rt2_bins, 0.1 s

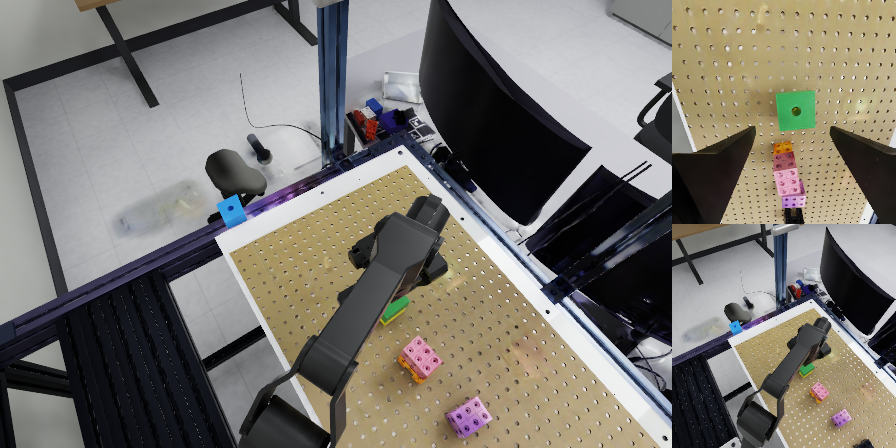R 366 176 116, 7 5 -100, 100 -3 6, 85. Camera 163 33 754, 27 43 -86, 84 -54 0

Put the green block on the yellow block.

0 120 119 138 132 120 115 0
